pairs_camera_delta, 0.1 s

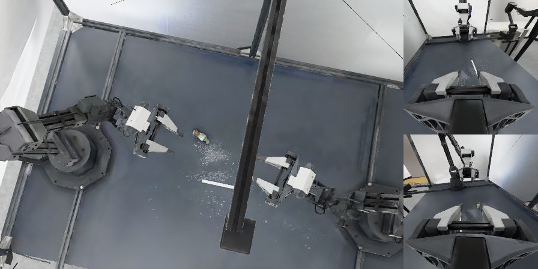R 151 92 1288, -90 -39 17, 42 -89 18, 46. L -74 23 1309, 87 45 19, -42 89 -18, 46. Camera 1444, 0 -20 -98

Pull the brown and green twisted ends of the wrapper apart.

R: position x=-22 y=-14 z=+21 rotation rx=+0.0 ry=+0.6 rz=+2.8 grip=-1 | L: position x=+9 y=-11 z=+23 rotation rx=+2.0 ry=-1.4 rz=+2.8
